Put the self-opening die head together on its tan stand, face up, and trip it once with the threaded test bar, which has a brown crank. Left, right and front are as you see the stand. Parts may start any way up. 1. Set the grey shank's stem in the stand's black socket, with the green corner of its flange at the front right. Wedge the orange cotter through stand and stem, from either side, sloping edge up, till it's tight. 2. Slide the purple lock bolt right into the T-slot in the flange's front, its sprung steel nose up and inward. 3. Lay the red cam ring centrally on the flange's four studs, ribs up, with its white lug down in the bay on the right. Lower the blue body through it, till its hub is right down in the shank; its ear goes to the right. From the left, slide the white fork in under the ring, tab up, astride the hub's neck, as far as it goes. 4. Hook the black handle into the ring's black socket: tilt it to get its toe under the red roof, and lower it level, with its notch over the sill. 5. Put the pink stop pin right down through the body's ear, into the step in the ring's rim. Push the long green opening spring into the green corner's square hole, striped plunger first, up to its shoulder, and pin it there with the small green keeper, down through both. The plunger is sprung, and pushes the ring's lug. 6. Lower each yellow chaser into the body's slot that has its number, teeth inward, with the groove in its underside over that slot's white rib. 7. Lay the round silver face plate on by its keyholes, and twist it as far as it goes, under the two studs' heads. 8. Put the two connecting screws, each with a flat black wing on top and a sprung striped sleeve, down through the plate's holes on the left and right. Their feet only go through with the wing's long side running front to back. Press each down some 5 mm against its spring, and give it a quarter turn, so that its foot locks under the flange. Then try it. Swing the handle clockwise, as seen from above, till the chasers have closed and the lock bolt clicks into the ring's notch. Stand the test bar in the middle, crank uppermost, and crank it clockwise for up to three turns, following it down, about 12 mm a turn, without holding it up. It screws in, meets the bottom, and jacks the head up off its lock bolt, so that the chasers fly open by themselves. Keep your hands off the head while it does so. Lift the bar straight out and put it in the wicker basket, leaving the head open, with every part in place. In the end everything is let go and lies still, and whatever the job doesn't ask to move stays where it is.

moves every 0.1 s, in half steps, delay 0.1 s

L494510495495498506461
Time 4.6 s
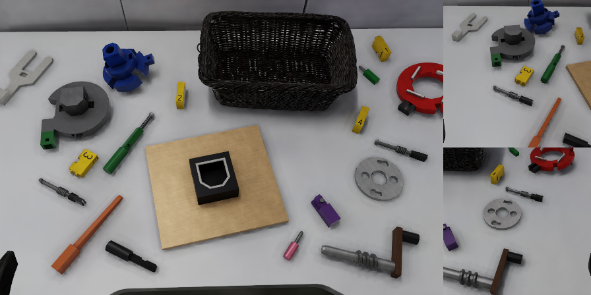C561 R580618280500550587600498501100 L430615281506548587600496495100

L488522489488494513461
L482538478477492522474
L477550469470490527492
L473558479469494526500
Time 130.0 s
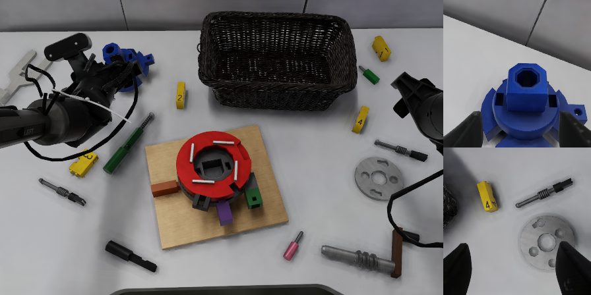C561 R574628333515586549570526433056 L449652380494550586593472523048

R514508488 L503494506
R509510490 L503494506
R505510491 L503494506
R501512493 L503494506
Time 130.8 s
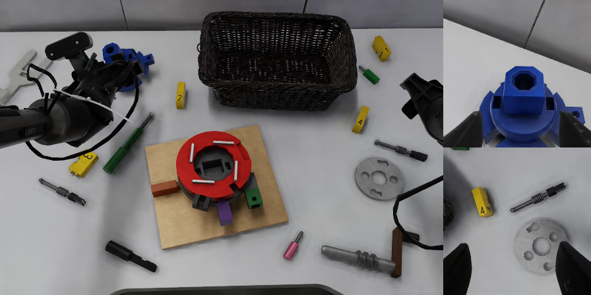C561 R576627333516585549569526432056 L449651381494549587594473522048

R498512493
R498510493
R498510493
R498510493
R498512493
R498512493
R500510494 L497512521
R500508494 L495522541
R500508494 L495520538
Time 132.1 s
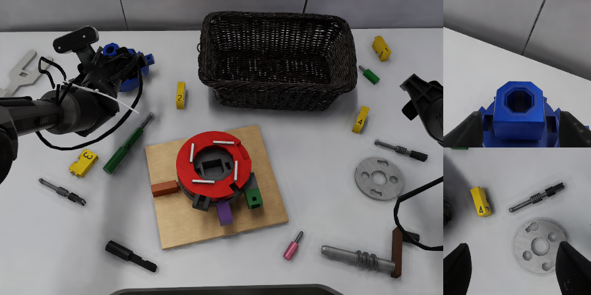C561 R576628332516586549569526432056 L449655389493548587594473522048

R497508494 L497514521
R497508494 L497512519
R497508494 L497512519
R497508494 L496510513
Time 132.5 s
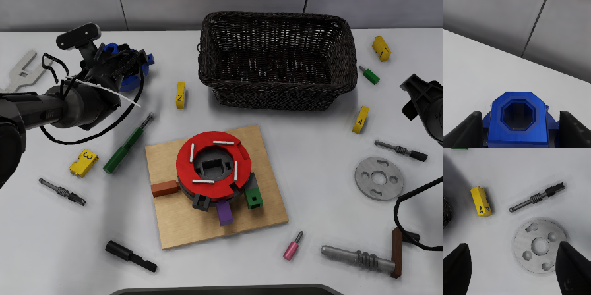C561 R576628332516586549569526432056 L449657392494548587594473522048

R497508494 L496510513
R498508496 L496510513
R498506496 L496510513
R500504497 L495508509
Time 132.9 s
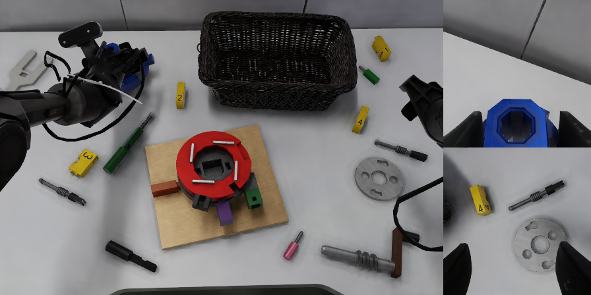C561 R576628332516586549569526432056 L449658395494549587594473522048

R500504497 L496506504
R500504497 L496504502
R501504499 L497502500
R501504499 L497502500
L497504500
L497504500
L497504500
L497502500
L497502500
L497502500
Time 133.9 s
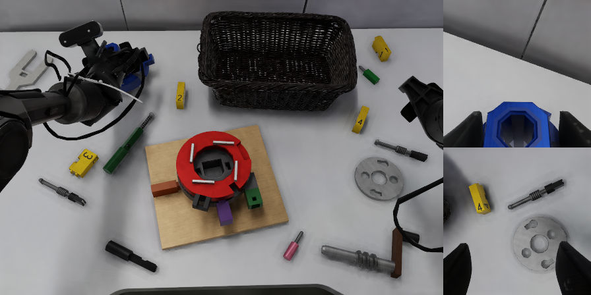C561 R576628332515586548569525432057 L449659395494549587594473522048

L496502502
L496502502
R491498498497492503540 L497502500497502500460
R481496497494486503540 L499502501497502500460
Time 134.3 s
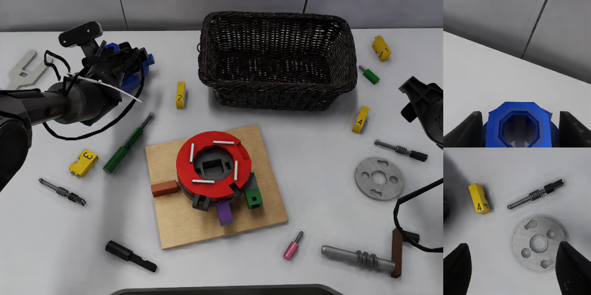C561 R576628332515587548570525433071 L449659395494549587594473522036

R464490495492472506529 L499498501499502501465
R453482495490464508509 L497494500500500500469
R445474496492456509500 L496490502500500500469
R440472495493452510500 L496488502499500499469
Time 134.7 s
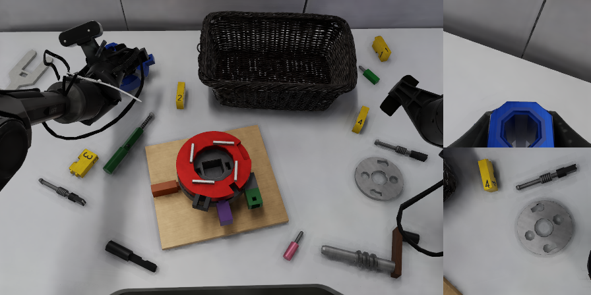C561 R569627330503589545580525445098 L449659395494549587594474521032

R437468495496450513500 L496484502
R436466496499450513500 L496482502
R438460498502450513500 L496474502
R438458498505450512500 L496466502
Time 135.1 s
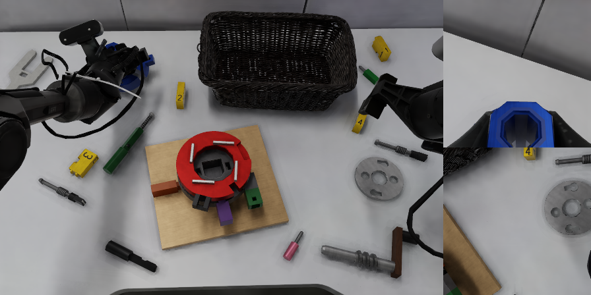C561 R559623329485590541590530468099 L449659395494551586595475521032

R439456499508450512500 L503444500501500493490
R438456498509452514500 L510422498502500489490
R440452497514452515500 L532408491503504473490
R442450496516452515500 L547400486502506462490
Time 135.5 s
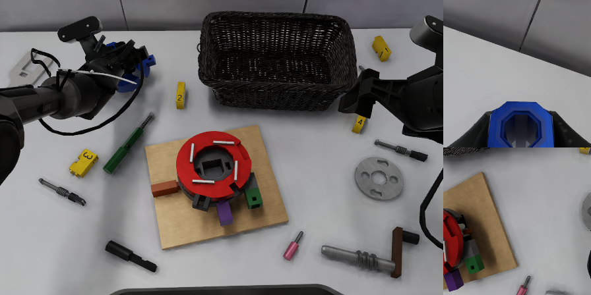C561 R550616329467586539593538495099 L451655393498555584593471521032

R443448497519452515500 L561402480500508452490
R442446496519454515500 L568410472497510449490
R445446499520456513500 L572414465495512449490
R446448497520456513500 L573418461493514451490
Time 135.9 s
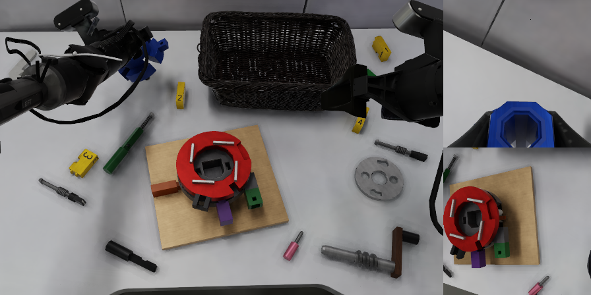C561 R542609328451579537587544522099 L460644389515556582585450518032

R460462499515468511500 L554434470495510463490
R462464501516470512500 L552436466494510462490
R459460501519468512500 L555434460492510461490
R466466502518474510500 L546440466494508468490
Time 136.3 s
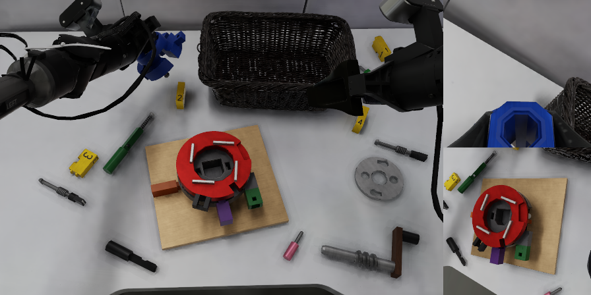C561 R535604328440573534579546541099 L469638384530556577575436517032

R462468503518470513500 L552436461492512464490
R459470506519466515500 L556436453490514461490
R465474506516472512500 L546444461493512469490
R460484515515472513500 L549442455490512467490
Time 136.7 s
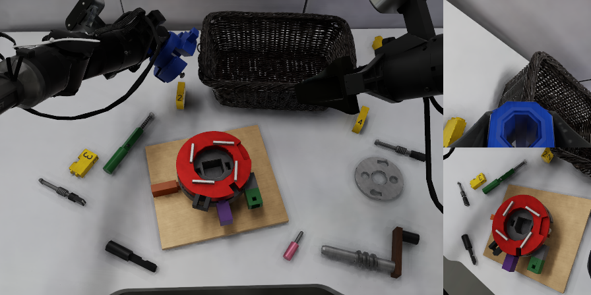C561 R530600328430565529567546558099 L476632377544555571565426517032

R453494522515470516500 L553440448485514463490
R461498519512474514500 L543446455488512468490
R453506522511480512500 L548446447485514465490
R442514526511484512500 L552446439483516463490
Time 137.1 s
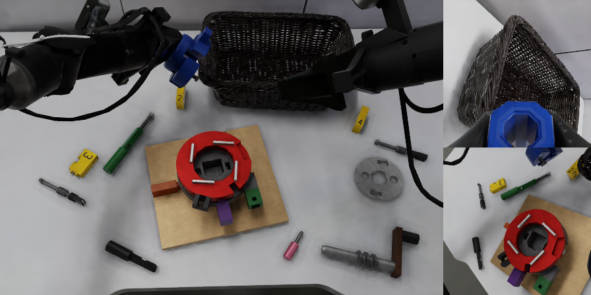C561 R524602331423559523556547568099 L483628371555553564555419520032

R439520526509488508500 L556444429478518459490
R440522521507494507500 L561440420475520456490
R461512513 L556440424475520459490
R478504507 L549444431477518463490
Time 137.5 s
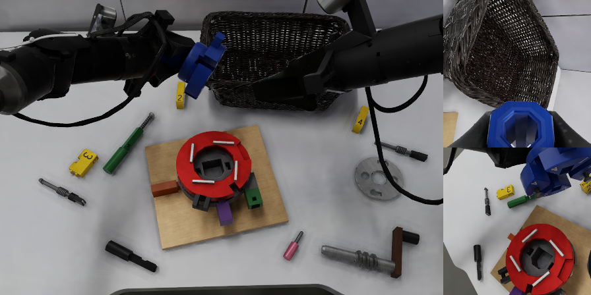C561 R516606335420556521551546573099 L490624361569550552541413529032

R489498503 L540448444481514470490
R490498502 L533452452486512474490
R492498500 L528454458489510476490
R493498502 L524456462492510479490
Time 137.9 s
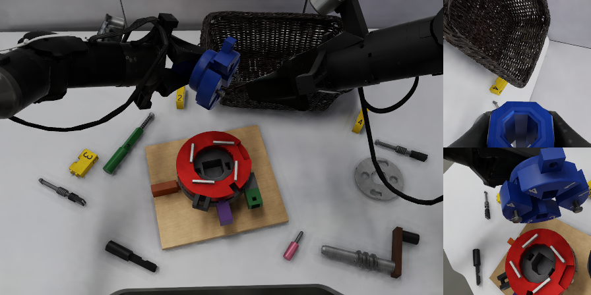C561 R515606335420556522551546573099 L494621354577547543534413535032

R493498502 L522456466493510481490
R493498502 L518458474495508485490
R493498502 L517460475495506485490
R493498502 L516460474495506485490
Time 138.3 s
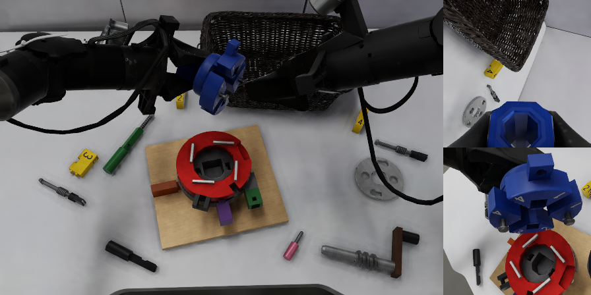C561 R515606335420556522551546573099 L496620351580545539531413538032

R493498502 L517458472496508483490
R494498500 L518458471496508483490
R496498502 L516460477496506486490
L512464481498504487490
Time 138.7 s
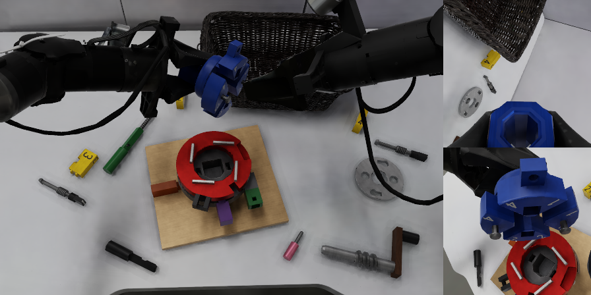C561 R514606335419555521551546573099 L497618349582544537529413539032

L511466485499504489490
L511466485501504490490
L509466487501504490490
L509466487501504490490
L509466487501504490490
L509466487501504490490
L509466487501504490490
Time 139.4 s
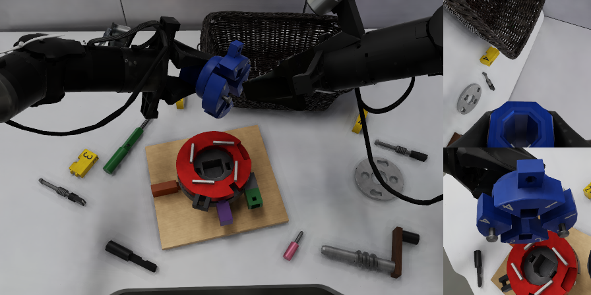C561 R514606335419555521551546573099 L497617348583542536528413540032

L508472491501504490490
L505480494501502493490
L503490500
L501494501
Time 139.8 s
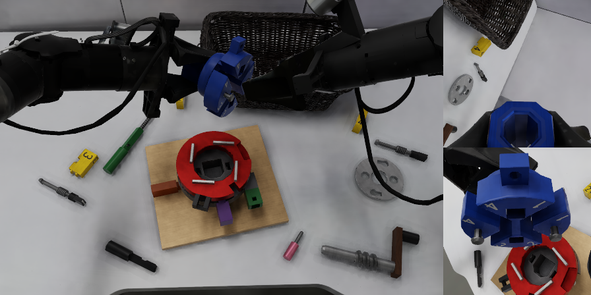C561 R514606335419555521551546573099 L498615347585540535525412540032

L501496501
L500496500
L500496500
L500496500
L501496501
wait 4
R483508507
R467518513500498500500
R470516513
